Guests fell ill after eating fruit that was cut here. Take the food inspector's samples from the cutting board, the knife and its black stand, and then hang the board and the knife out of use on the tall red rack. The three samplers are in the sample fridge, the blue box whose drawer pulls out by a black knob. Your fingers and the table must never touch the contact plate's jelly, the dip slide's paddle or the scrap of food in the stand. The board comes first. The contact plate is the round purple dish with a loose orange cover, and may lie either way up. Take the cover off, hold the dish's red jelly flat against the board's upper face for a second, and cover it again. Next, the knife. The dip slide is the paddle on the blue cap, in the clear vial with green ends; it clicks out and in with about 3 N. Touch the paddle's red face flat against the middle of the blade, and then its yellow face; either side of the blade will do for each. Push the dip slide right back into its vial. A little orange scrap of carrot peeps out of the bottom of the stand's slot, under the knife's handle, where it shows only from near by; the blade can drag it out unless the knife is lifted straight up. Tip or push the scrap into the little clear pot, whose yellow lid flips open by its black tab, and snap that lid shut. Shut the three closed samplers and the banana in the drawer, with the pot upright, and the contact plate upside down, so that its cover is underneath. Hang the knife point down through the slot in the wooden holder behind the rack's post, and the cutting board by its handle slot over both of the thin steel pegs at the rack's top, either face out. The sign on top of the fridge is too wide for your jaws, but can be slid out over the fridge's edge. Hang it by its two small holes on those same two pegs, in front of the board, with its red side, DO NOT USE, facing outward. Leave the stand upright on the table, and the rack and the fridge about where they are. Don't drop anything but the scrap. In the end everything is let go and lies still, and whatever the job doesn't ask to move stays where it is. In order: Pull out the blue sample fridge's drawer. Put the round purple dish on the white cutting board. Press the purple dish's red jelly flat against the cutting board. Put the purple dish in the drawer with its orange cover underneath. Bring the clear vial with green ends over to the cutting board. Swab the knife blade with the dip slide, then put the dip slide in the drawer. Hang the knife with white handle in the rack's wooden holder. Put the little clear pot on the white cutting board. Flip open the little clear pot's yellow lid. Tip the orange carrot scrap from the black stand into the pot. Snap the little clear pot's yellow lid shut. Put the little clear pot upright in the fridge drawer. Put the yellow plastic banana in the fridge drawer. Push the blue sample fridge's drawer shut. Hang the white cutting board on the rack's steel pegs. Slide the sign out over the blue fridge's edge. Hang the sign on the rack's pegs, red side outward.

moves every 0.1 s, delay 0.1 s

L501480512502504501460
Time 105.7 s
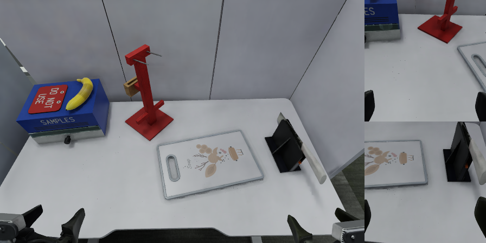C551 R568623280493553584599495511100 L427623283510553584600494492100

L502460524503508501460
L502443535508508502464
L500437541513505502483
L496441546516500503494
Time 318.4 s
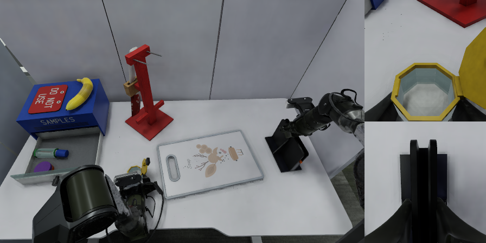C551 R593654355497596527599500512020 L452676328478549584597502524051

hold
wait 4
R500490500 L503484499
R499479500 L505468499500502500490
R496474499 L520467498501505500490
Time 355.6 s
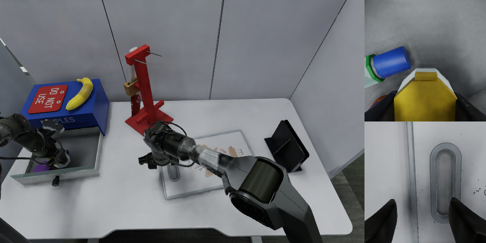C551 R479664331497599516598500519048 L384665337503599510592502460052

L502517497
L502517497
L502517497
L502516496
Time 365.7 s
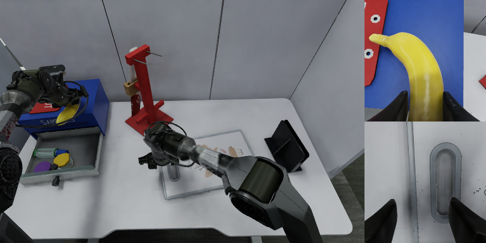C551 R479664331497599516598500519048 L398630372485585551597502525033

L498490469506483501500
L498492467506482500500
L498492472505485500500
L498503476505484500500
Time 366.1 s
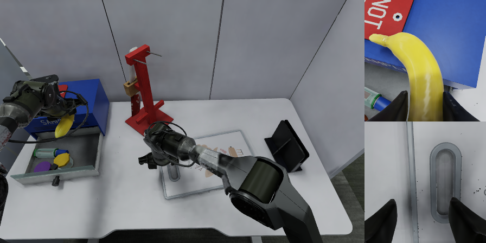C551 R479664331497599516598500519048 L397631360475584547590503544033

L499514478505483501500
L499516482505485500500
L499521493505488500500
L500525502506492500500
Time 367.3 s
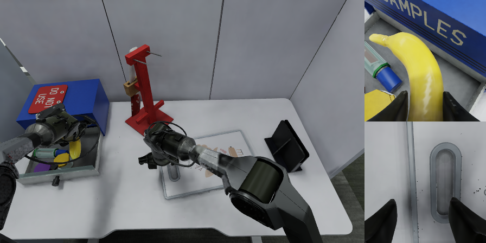C551 R479664331497599516598500519048 L394652354460583540574503568033

L504508505
L503508505502500499500
L503507505
L504506504
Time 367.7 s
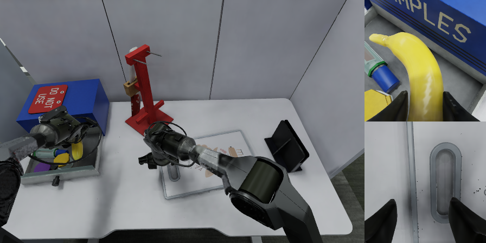C551 R479664331497599516598500519048 L394655355459582539572503569033

L504503504
L504501503
L504500503
L504499503
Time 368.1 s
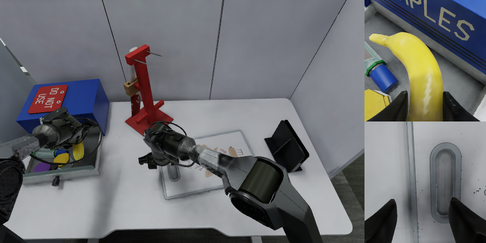C551 R479664331497599516598500519048 L394656355459582539572503569033

L504499503
L504499503
L503499503
L502499502
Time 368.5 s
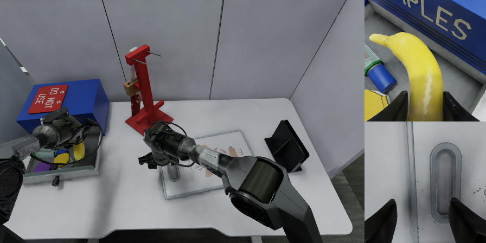C551 R479664331497599516598500519048 L395656355460582540573502569033

hold
hold
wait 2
L499512501
L499523501
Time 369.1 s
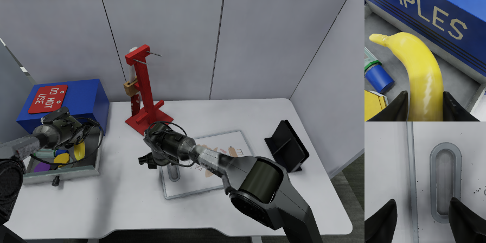C551 R479664331497599516598500519048 L395656356460582541573501568033

L499522501
L498523501
L498521502
L498521502
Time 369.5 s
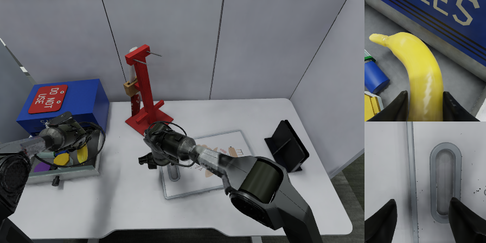C551 R479664331497599516598500519048 L395664356460582541573501568033

L497517500
L497514500500499501500
L497512500
L497512500
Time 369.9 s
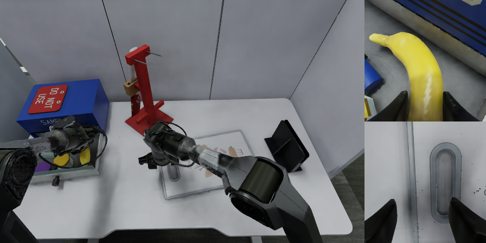C551 R479664331497599516598500519048 L395669357460582542573501568033

L498510499
L498510499
L498510499
L498510499
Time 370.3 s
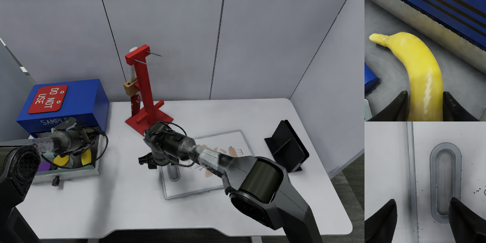C551 R479664331497599516598500519048 L395671357460582542574501568033

L498507499
L498504498
L498504498499499500514
L498504498499499500514
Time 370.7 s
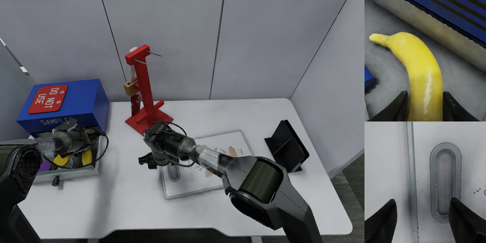C551 R479664331497599516598500519048 L395672357460581542574501568035

L498504498499499500509
L498503498
L498503498
L498502498
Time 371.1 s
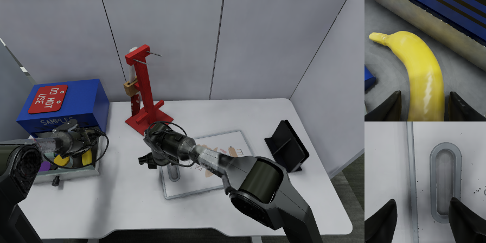C551 R479664331497599516598500519048 L395673357460582542573501568046

L498501498
hold
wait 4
L501484498
L503469496
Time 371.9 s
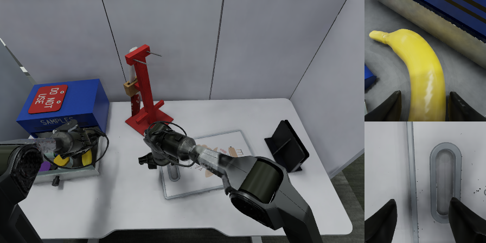C551 R479664331497599516598500519048 L395673357460582542573501568046

L504449493500502501500
L505437492501503501500
L504443487504510502500
L502453482507516503500
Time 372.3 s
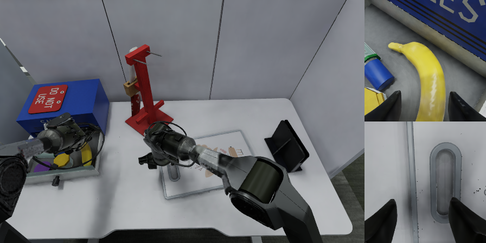C551 R479664331497599516598500519048 L395659354460582542574502567046

L498468478508521505500
L496476478509522506500
L496481478510523508500
L496483478510523509500
